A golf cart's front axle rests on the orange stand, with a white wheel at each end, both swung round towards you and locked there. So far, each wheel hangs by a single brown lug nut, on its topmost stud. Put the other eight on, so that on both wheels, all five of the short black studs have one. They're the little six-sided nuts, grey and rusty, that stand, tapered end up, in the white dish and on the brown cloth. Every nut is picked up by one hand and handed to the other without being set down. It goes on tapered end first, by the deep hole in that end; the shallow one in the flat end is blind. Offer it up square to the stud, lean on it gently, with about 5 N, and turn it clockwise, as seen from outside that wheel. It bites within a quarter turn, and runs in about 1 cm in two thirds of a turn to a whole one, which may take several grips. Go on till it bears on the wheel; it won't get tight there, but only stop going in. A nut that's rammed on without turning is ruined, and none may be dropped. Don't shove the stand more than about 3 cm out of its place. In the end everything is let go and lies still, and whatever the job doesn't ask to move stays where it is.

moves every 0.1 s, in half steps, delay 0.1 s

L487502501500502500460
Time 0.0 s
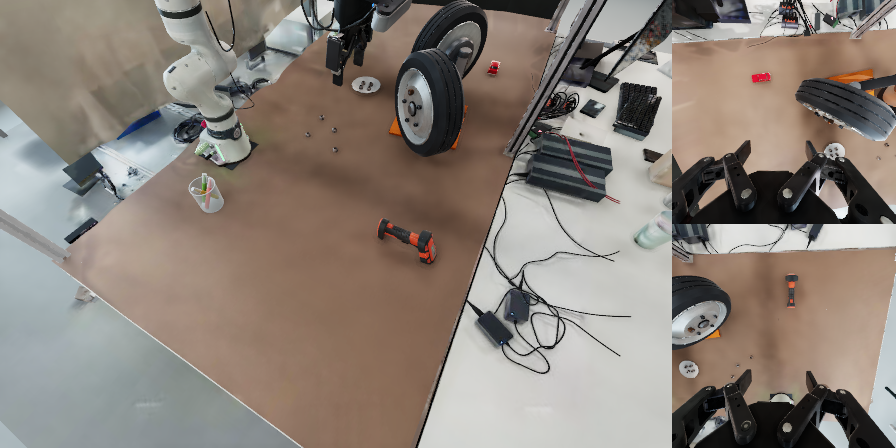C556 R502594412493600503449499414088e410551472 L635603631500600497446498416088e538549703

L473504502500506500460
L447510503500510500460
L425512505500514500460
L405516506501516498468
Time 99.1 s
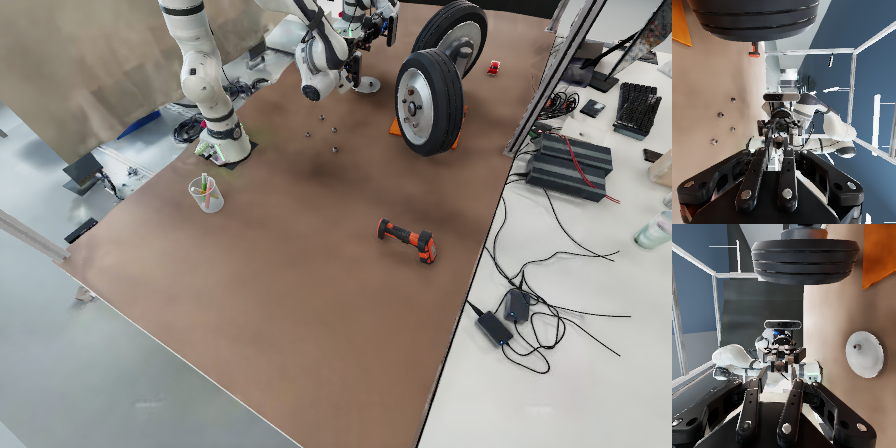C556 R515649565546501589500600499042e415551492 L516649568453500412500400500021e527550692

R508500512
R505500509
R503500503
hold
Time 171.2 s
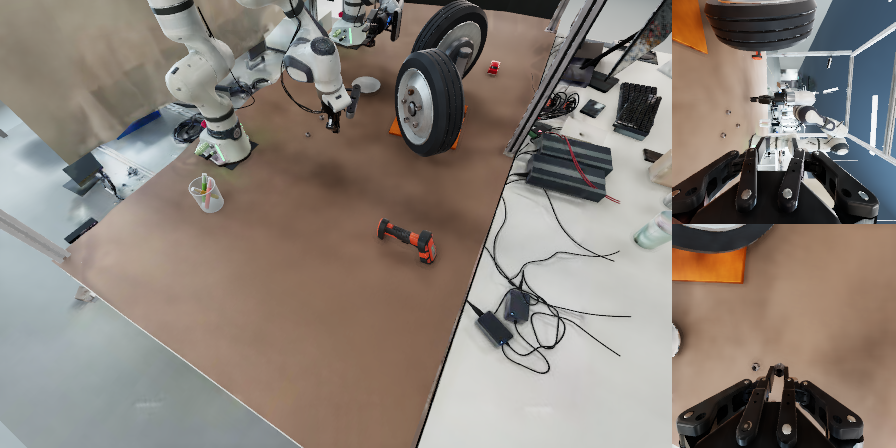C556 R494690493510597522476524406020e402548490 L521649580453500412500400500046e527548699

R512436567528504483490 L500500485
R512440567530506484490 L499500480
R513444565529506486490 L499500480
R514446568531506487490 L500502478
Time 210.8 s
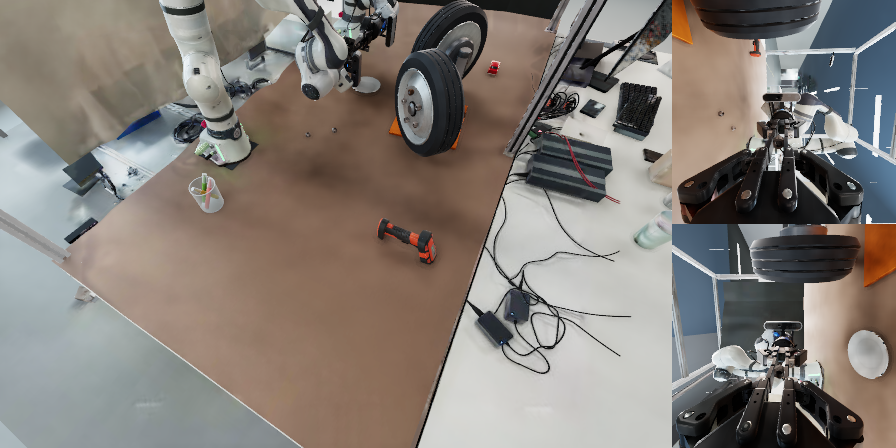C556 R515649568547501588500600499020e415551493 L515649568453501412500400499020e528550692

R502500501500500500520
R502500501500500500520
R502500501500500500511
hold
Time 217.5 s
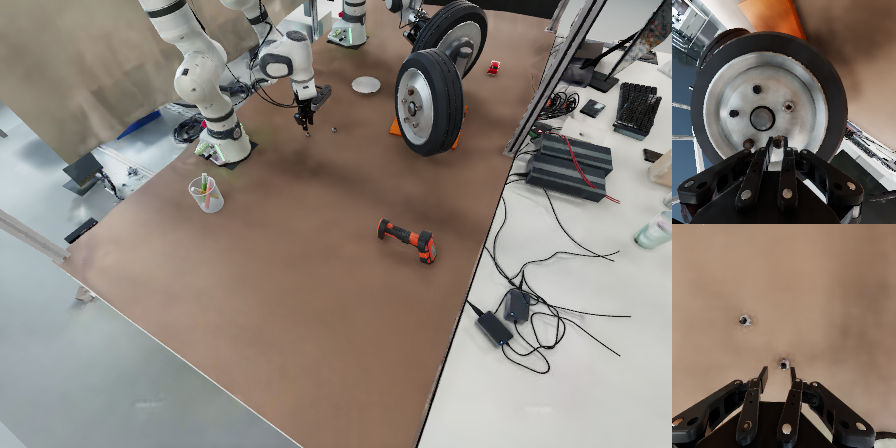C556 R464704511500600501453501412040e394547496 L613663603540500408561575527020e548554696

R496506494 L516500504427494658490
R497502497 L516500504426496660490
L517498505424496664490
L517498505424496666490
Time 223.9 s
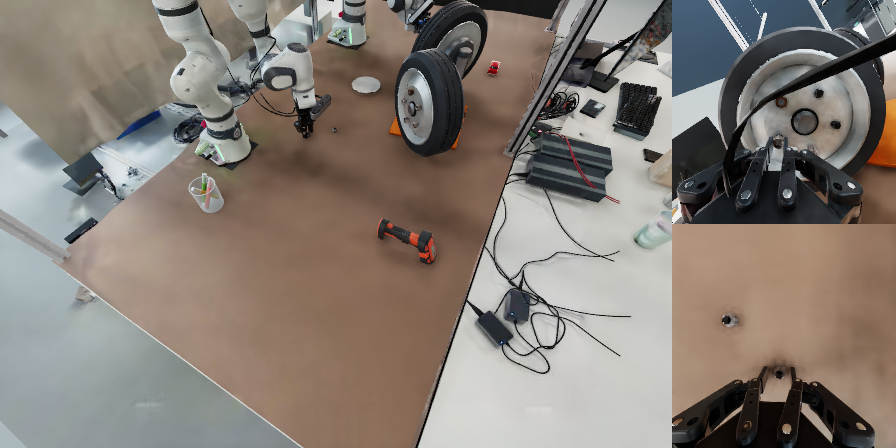C556 R463713510500600500450500413038e408549493 L616663602543500410425557465020e552555699

R498498499500500500463 L501498496
R498500499500500500474 L501498496
R496500499499500502479 L501498496
R496500499499500502479 L501498496
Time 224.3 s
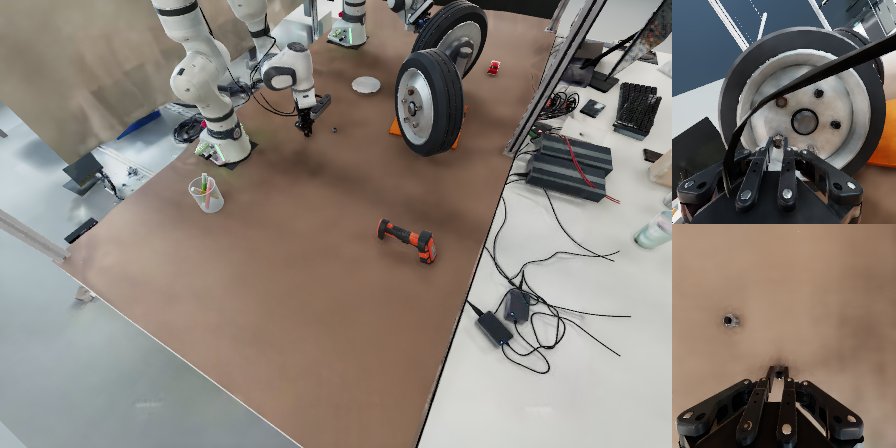C556 R463712510500600500450500413020e408549493 L616663602543500410425557465020e552555699

R498500499500500500479 L501498496
L501498496
L501498496
L501498496
L501498496
R500492500 L501498496
R499484502 L501498496
R499464502 L501498496
R497448503 L501498496
R499432504 L501498496
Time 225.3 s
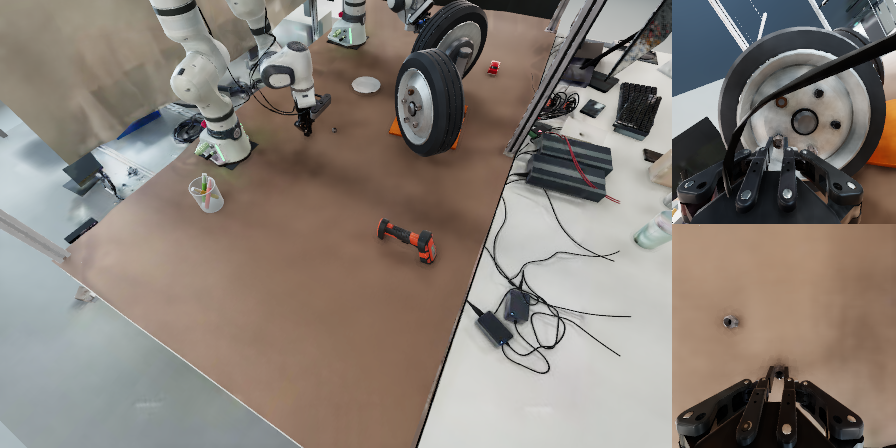C556 R463710510500600501449501414020e404548494 L616663602543500410425557465020e552555699

R499420502 L501498496
R500438500 L501498496
R499458497 L501498496
R497480497 L501498496
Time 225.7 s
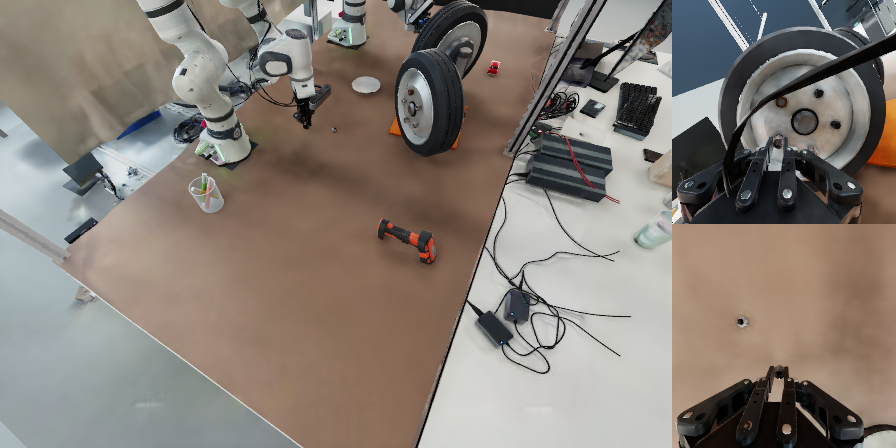C556 R464702510501600500450500414020e390547497 L616663602543500410425557465020e552555699

R494494498 L501498496
R494500500 L501498496
R495500502 L501498496
L501498496
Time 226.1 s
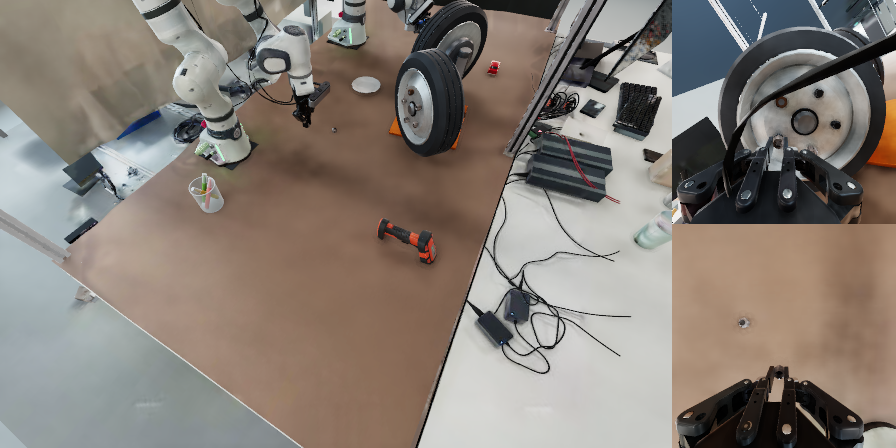C556 R463700510501600499450500413020e386547498 L616663602543500410425557465020e552555699

L501498496
L501498496
R503498503 L501498496
R504498501 L501498496
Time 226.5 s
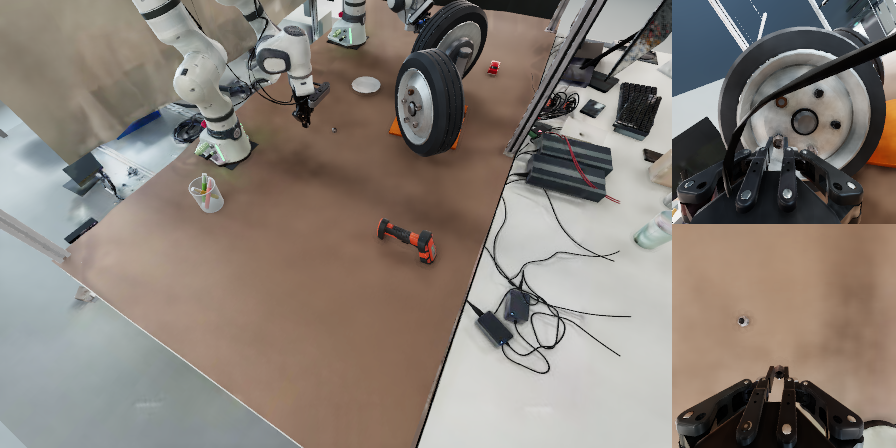C556 R463700510500600500450500413020e386547497 L616663602543500410425557465020e552555699

R504498501 L501498496
R504498501 L501498496
R504498501 L501498496
R504498501 L501498496
L501498496
L501498496
L501498496
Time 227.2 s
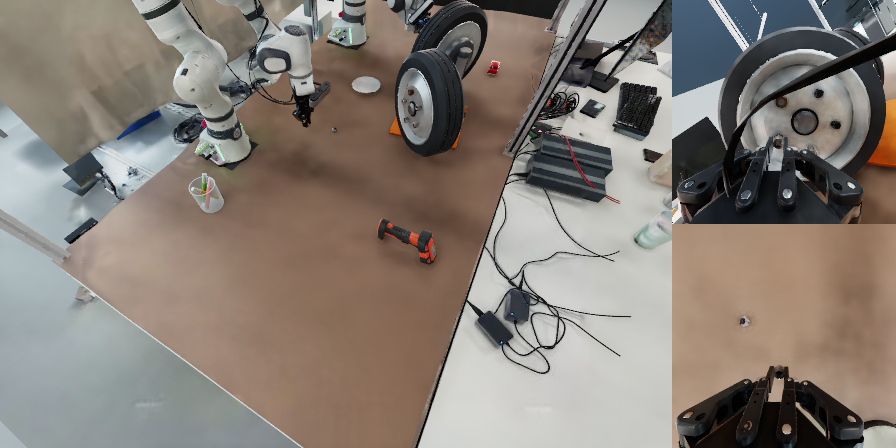C556 R463700510500600500450500413020e386547497 L616663602543500410425557465020e552555699

L501498496
L501498496
L503498497504502489490
L503498497509502478490
L503498497529502436490
L501498498546502400490
L501498498559502373490
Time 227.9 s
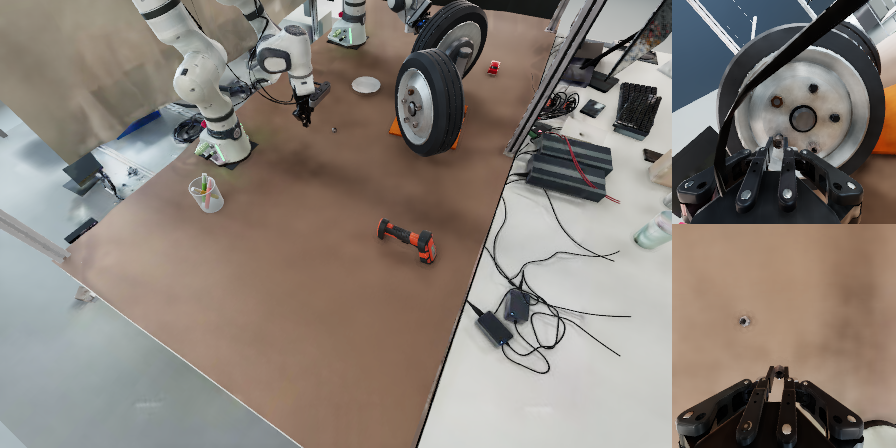C556 R463700510500600500450500413020e386547497 L616663602543500410437572470020e552555699

L500500500564502360490
L499502504569500353490
L498502506571500347490
L498502506573500344490
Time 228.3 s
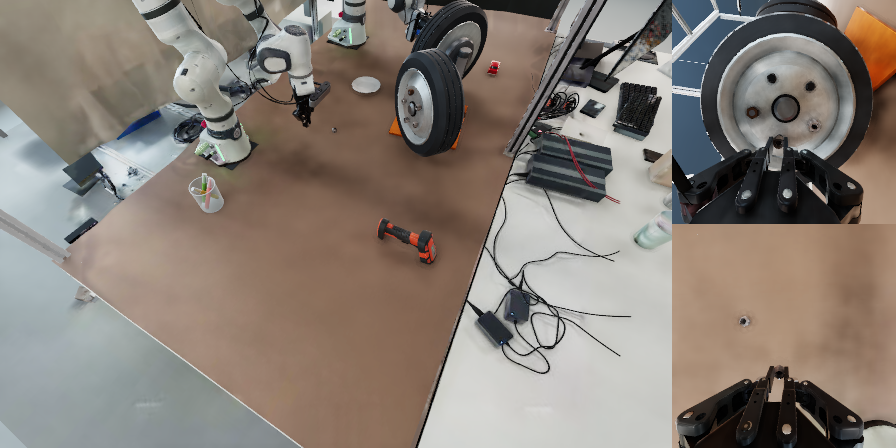C556 R463700510500600500450500413020e386547497 L616663601543500410496600498020e551555698

L497502507574500340490
L496502509577500339490
L496502509578500335490
L496502509579500333490
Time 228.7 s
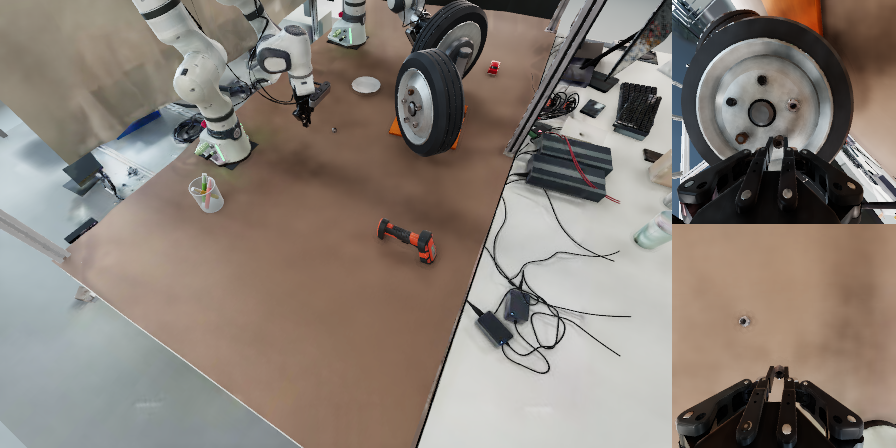C556 R463700510500600500450500413020e386547497 L616663601543500410561574529020e551555697

L496502511580500331490
L497504512580500330490
L498502510582500326490
L498502510583500324490
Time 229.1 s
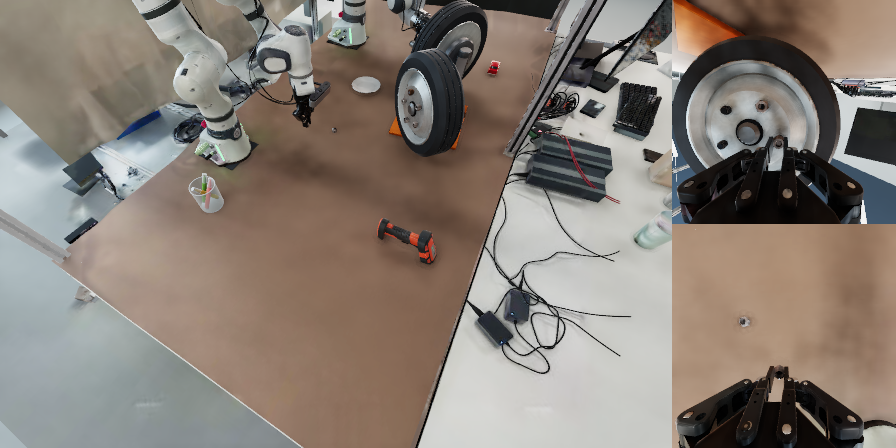C556 R463700510500600500450500413020e386547497 L616663601543500410590504543020e550555696

L499502508583500322490
L500502506587500319490
L500502504587500317490
L501502503588498315490
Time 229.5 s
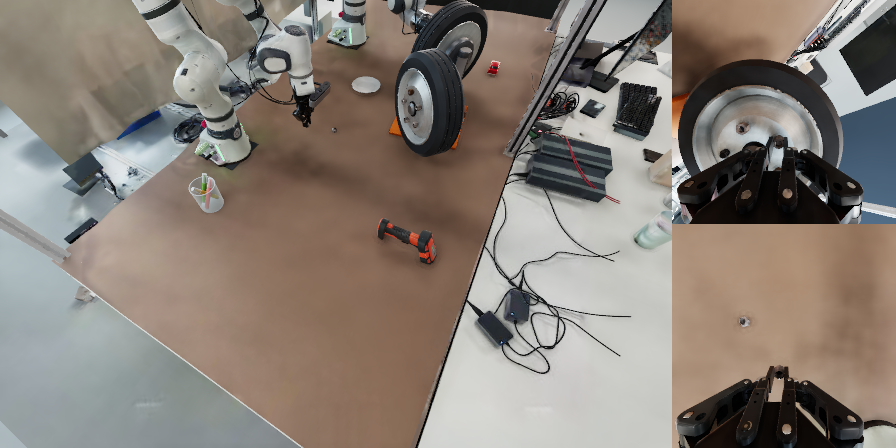C556 R463700510500600500450500413020e386547497 L616663600542500409566431531020e550555695

L502502501589498314490
L502500501588498309490
L503500499589498307490
L503500499570498349490
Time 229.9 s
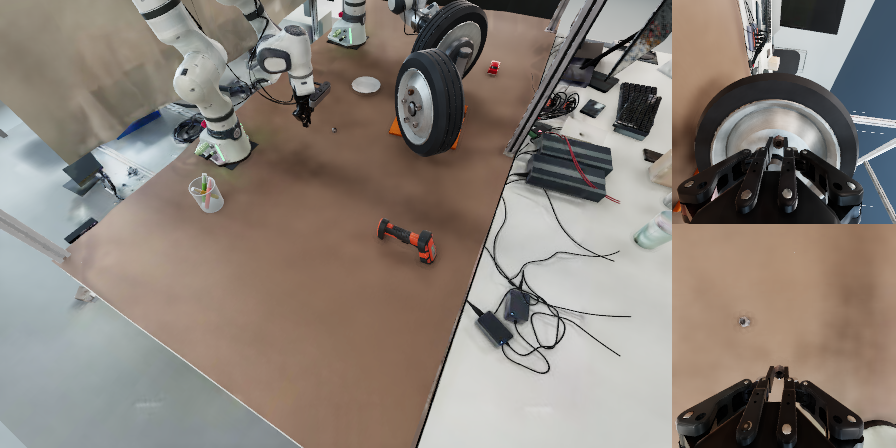C556 R463700510500600500450500413020e386547497 L617663600542500409502400501020e549555694

L503500499552498391490
L503500499531498433490
L503500499516498465490e501500503
L500500500500500500490
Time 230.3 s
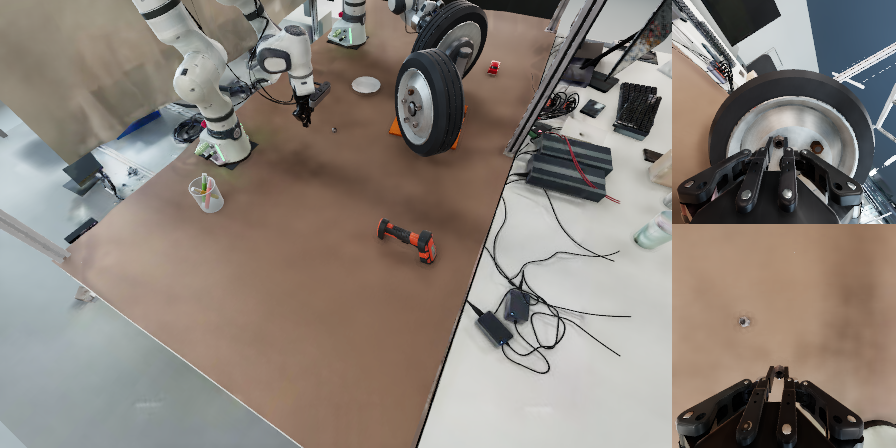C556 R463700510500600500450500413020e386547497 L617663600542500409453414479020e549555694

L500500500500500500490
hold
hold
hold
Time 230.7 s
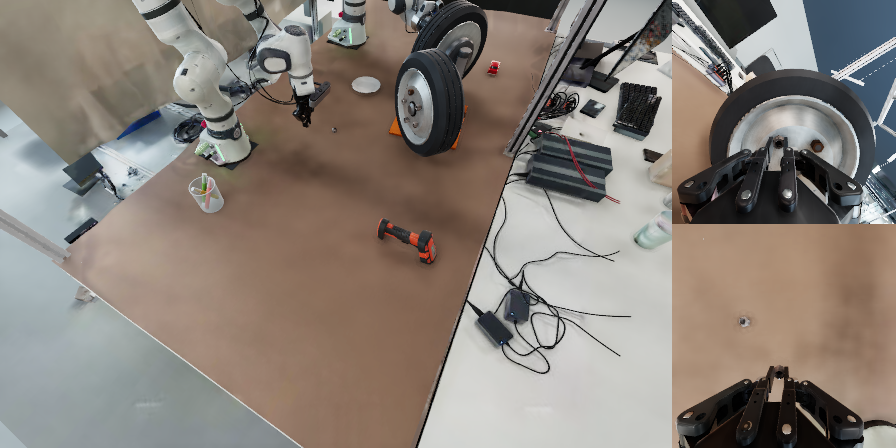C556 R463700510500600500450500413020e386547497 L617663600542500409451415478020e549555694

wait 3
L500500500501500498490e500500500
L500500500504500489490e500500500
L500500500511500478490e500500500
L501500498517500464490e500500500
L501500498522500451490e500500500
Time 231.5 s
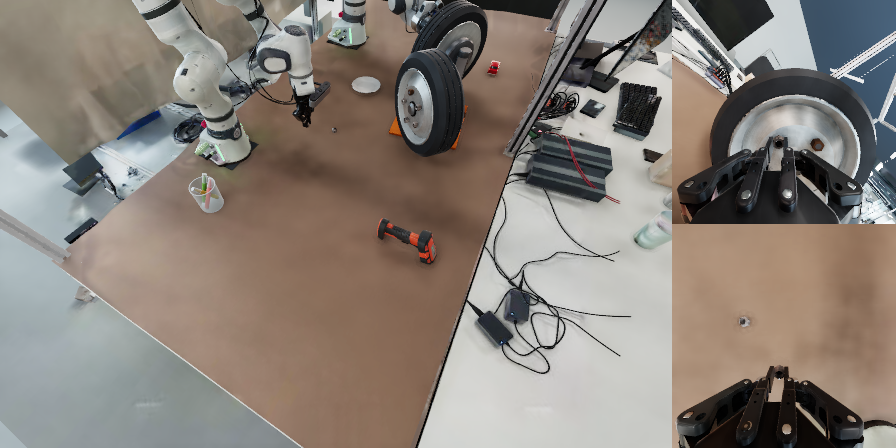C556 R463700510500600500450500413020e386547497 L617663600542500409447419476020e549555694

L503500499527500442490e501500498
L503500497529498436490e501500498
L503500497531498433490e501500498
L503500497531498433490e501500498
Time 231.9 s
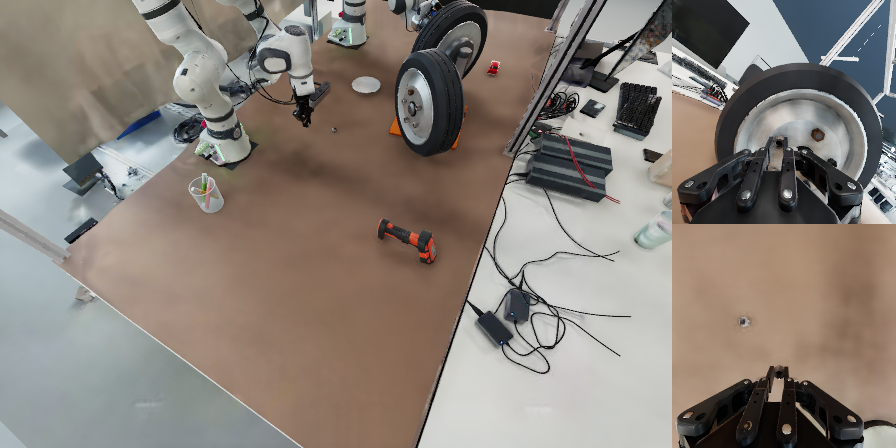C556 R463700510500600500450500413020e386547497 L617663600542500409428439467020e549555694

L504500495529498436490e501500498
L504500495527498444490e499500497
L504500495521498452490e501502496
L504500495516498465490e501502496
